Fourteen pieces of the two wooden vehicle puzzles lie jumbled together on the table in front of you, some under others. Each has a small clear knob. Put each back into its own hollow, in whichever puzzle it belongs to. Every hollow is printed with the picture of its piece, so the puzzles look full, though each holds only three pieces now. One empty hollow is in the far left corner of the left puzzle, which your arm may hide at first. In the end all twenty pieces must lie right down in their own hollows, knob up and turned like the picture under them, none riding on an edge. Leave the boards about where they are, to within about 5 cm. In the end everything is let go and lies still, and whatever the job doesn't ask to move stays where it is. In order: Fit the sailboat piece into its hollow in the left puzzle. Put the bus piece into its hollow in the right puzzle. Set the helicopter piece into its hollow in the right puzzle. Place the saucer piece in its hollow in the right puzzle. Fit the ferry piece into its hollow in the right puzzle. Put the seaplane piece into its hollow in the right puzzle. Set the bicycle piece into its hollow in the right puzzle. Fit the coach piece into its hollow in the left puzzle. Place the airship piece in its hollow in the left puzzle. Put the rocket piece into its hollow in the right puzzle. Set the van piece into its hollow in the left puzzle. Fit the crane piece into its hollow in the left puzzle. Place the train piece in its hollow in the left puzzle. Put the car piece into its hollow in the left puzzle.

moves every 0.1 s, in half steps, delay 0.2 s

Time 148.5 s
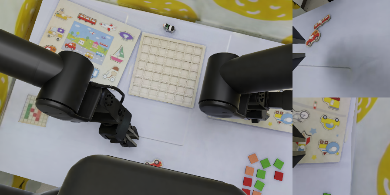C582 R590692268563578492488500401016e577581267 L494692239545580461531526591017e407604287

L527524370521514473500
L520526402512510484500
L512528425504506492500
L506520467
L498508482
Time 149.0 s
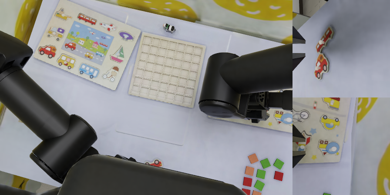C582 R590692268563578492488500401016e577581267 L501697215559575471542502591017e414619284

L499502496
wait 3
L492520500501502502500
L484540503503504503500
L486536502
L493522498
